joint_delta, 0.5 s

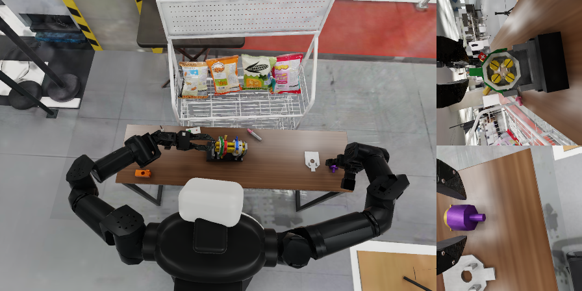R joints 79 -109 -48 -68 69 -45 2, 398 -579 44, 17 -3 -98, 17 99 0, 58. L joints -58 56 -84 -96 -134 12 37, 436 31 180, 9 -93 -36, 98 2 19, 23. Camera 4 -26 1327, 35 2 -94, 5 -100 -1

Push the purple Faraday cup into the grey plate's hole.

R509493502509498507493442 L500500500500500500500501
